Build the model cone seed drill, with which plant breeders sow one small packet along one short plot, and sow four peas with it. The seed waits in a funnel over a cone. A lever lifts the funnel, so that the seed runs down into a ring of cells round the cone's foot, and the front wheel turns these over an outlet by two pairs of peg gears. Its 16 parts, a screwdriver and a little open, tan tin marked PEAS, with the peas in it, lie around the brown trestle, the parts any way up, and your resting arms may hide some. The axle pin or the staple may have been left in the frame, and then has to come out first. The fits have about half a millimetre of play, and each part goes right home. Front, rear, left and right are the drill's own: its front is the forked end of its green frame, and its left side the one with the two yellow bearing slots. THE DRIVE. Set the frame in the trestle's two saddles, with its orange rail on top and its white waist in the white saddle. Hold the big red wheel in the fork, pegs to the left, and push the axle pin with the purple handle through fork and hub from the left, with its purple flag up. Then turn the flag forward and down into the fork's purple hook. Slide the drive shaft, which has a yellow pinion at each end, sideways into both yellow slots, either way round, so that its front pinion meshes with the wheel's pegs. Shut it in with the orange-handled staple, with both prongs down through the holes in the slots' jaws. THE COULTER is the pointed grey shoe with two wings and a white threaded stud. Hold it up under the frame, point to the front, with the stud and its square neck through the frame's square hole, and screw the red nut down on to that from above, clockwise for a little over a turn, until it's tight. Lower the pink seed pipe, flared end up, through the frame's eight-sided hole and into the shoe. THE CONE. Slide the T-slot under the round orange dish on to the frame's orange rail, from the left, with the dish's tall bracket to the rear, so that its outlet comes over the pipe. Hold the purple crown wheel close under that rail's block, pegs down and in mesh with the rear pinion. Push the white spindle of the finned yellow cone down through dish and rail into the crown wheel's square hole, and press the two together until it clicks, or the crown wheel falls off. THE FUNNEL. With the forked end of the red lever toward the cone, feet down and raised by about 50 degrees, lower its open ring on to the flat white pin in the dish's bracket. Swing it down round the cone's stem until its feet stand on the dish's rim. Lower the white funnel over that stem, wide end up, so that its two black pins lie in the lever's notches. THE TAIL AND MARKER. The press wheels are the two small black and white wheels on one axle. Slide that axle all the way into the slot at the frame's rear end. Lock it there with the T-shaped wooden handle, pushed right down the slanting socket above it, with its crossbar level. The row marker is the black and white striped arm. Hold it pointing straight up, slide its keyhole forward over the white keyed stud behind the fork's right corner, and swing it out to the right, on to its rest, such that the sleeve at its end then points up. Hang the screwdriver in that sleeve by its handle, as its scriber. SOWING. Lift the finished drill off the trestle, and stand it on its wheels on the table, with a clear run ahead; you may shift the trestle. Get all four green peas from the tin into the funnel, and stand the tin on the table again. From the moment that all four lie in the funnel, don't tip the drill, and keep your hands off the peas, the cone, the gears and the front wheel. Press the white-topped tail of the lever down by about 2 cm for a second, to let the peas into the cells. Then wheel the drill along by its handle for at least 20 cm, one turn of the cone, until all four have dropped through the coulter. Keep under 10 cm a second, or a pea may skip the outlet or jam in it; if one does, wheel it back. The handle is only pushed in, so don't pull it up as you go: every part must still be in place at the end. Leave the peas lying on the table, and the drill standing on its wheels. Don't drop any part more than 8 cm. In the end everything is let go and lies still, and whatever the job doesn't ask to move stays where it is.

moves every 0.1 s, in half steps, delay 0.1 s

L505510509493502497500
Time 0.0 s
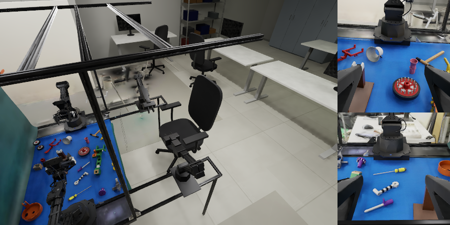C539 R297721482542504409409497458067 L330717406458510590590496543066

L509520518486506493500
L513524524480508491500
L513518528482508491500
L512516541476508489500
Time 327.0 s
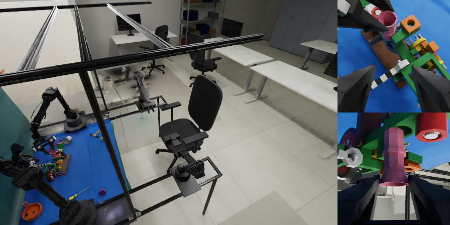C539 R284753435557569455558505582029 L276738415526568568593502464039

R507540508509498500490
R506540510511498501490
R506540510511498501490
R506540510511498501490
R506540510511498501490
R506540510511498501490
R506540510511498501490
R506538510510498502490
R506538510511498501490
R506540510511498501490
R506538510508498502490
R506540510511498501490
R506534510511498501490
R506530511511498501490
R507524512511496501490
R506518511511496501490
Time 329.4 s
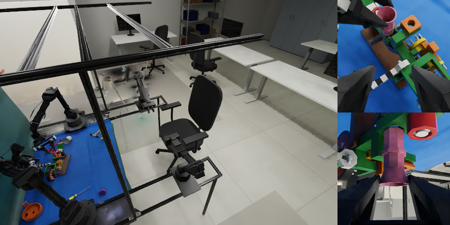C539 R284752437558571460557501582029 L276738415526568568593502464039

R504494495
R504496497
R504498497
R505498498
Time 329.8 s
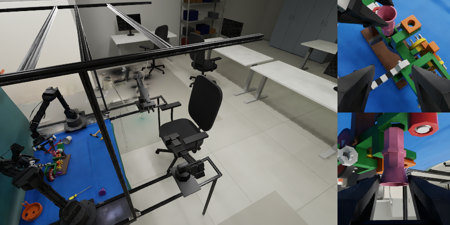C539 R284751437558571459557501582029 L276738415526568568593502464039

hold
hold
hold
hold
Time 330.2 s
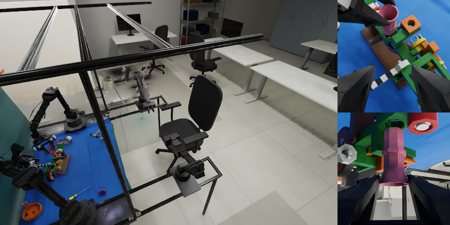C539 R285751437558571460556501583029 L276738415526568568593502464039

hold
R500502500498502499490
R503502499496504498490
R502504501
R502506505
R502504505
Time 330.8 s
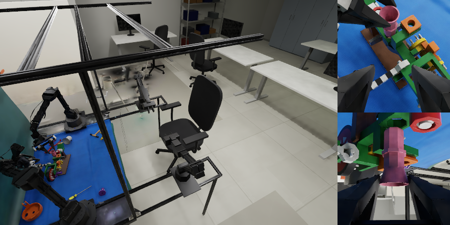C539 R285751436558570458558501582029 L276738415526568568593502464039

hold
hold
hold
hold
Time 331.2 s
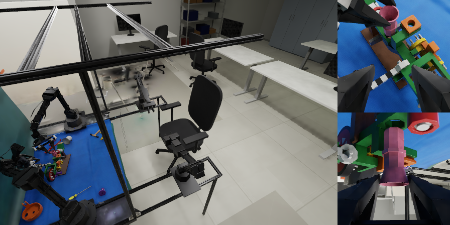C539 R285751436558570457558502581029 L276738415526568568593502464039

hold
R500502500
R500504500
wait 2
R500504500
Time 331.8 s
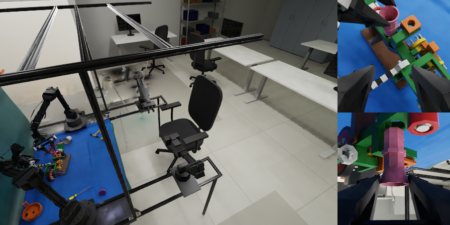C539 R285752436558570457558502581029 L276738415526568568593502464039

R500508500
R500510500
R500512500
R501516498
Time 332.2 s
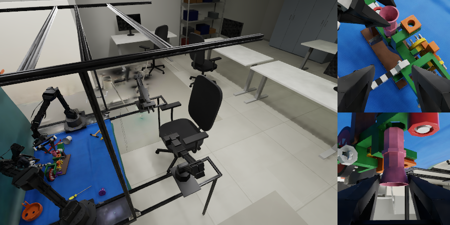C539 R285752436558569457558502581029 L276738415526568568593502464039

R499518497
R498522499
R500528500
R500526500
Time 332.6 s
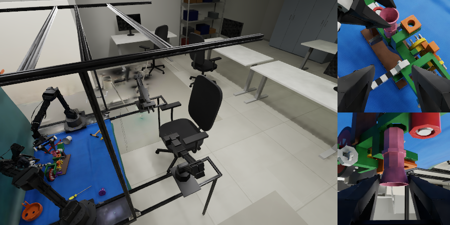C539 R285753436558569456558503582029 L276738415526568568593502464039

R500526500
R498530499
R498530499
R499536502
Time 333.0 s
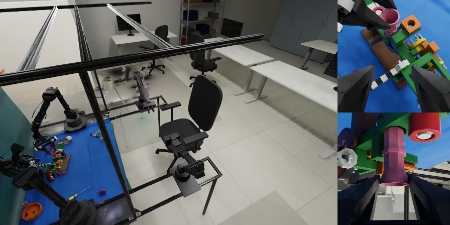C539 R285753436558568456558504582029 L276738415526568568593502464039

R498540504506502501490
R496540503508502502490
R496536503507500503490
R496534503507500503490
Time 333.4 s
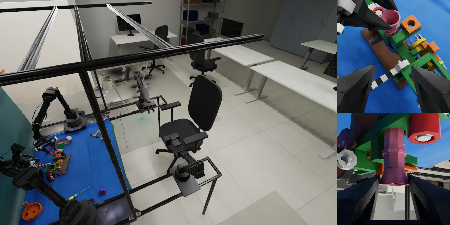C539 R286756436558569456558503581029 L276738415526568568593502464039

R496522503
R495520502
R495518502
R495516502
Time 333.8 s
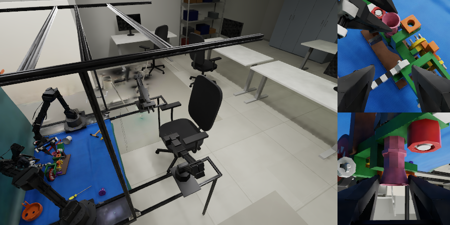C539 R286757436558569456558503581029 L276738415526568568593502464039

R496514503
R497514501
R497514501
R496512503
R496512503
R496512503
R499510502
R499510502
R497510501
R497510501
R497510501
R497510501
R497510501
R498510504
R500508504
R499506506
R497504507
R495506506
R494504504
R493504501
R494506499
R496506498
R499506497
R501506498
R503506499
R500506500
R501506503
R500506504
R497506505
R496508503
R497508501
R497508501
R497512501
R497512501
R497512501
R497512501
R497510501
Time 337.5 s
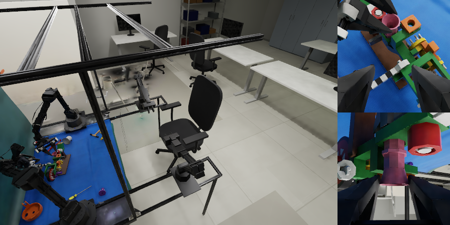C539 R286757436558569457558502581029 L276738415526568568593502464039

R497508501
R497508501
R497508501
R497506501
R497506501
R499506502
R499506502
R499506502
R499504502
R497504501
R497504501
R499504502
R499504502
R499504502
R499504502
R499504502
R499500502
R501496503
R501488503
R499482502
R501478503
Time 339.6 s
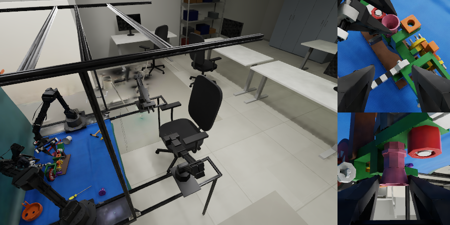C539 R285758436557570457558502581029 L276738415526568568593502464039

R502468501
R504462502
R502456501
R503452499
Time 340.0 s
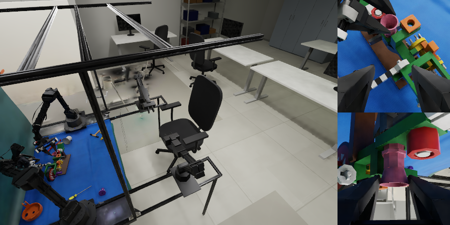C539 R285758437556571459559501581029 L276738415526568568593502464039

R502448496495500497490
R504454495493500497490
R504460495493500497490
R504462495493500497490
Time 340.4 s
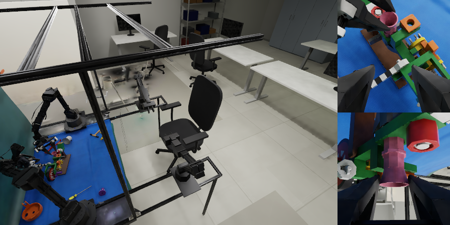C539 R285756437556572459558500581029 L276738415526568568593502464039

R504462495493500497490
R504462495493500497490
R504464495495500497490
R504470495
R501480494
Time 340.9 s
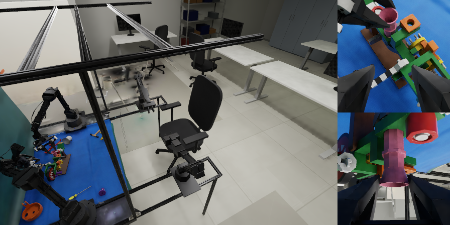C539 R285753437557571458558501581029 L276738415526568568593502464039

R500490496
R499496497
hold
hold
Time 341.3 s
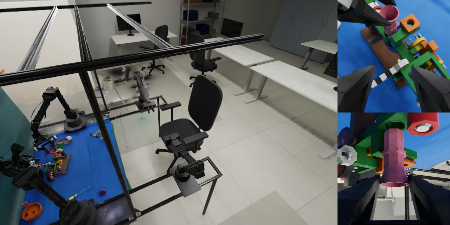C539 R285752437557570458558501581029 L276738415526568568593502464039

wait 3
L488490512503494504500
L476482522508488506500
L468474531512484508500
L466468535514482509500
L459454545520476509500
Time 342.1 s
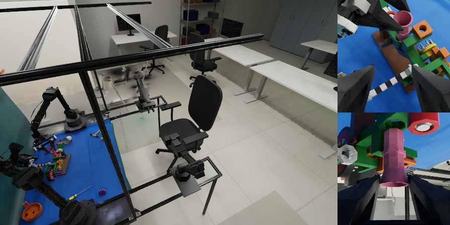C539 R285752437557570458558501581029 L272736418519566573596505471039

L452440555526470510500
L449426556529466509500
L450418554532466508500
L451412548532466506500
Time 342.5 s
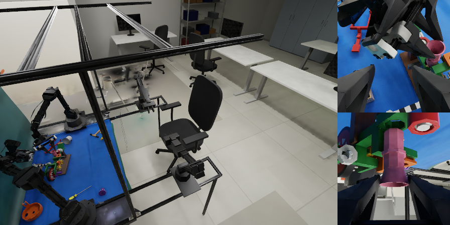C539 R285752437557570458558501581029 L263728425502556583599511490039

L452412541531466506500
L454412536531468504495
L456412532533468500495
L459416527532468497495
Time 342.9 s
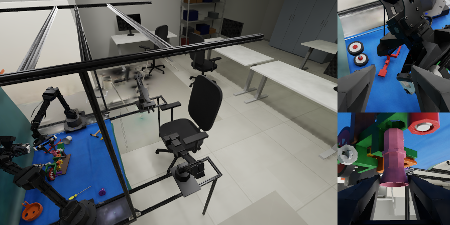C539 R285752437557570458558501581029 L254716431484540590599510513036

L458416520532468497500
L462418515531468495500
L461420513531468495500
L463424507532468493500
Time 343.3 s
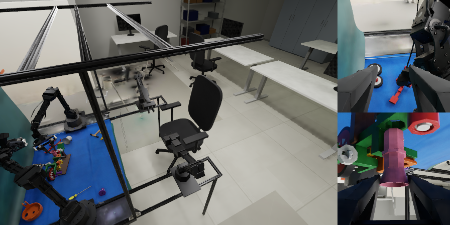C539 R285752437557570458558501581029 L246706434467526591594501534033

L465428503530468492500
L468434498531470490495
L469440496529470489495
L469446490528470487500
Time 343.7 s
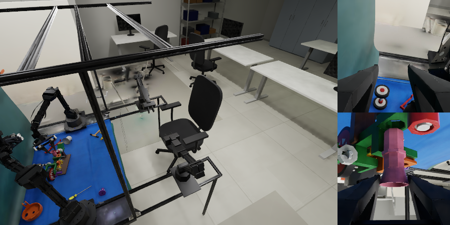C539 R285752437557570458558501581029 L239698433451513586585486551030

L470450488529472485500
L474456485529472485500
L476462486527472484500
L479468483526472483500
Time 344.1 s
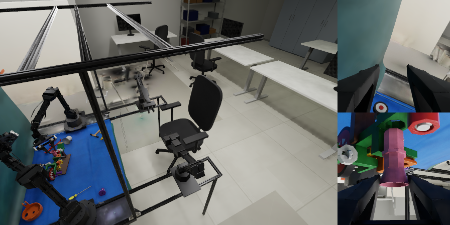C539 R285752437557570458558501581029 L231693430435505576570464562028

L480478482525472481500
L482486478525474481494
L483492479523474480494
L484498477521474479500
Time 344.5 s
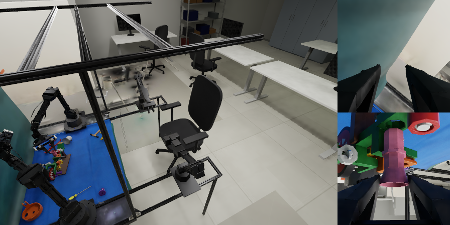C539 R285752437557570458558501581029 L226692425423504564552444565023

L488504479522474477500
L492510479520476476500
L495514478520476476500
L497518479518476475500
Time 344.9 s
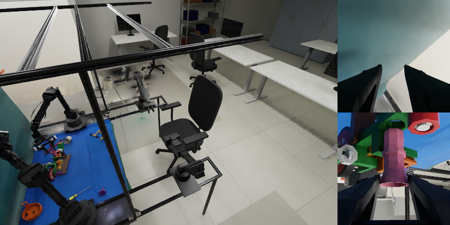C539 R285752437557570458558501581029 L223696421416508553533430563023

L499522478516476475500
L503526479516476475494
L507528481515476474494
L511530481515478474500
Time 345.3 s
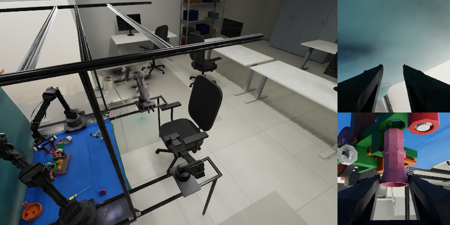C539 R285752437557570458558501581029 L222702416410518540509418556019

L515532483515478474500
L516538481514478471500
L519540483513478473500
L525542485511478472500
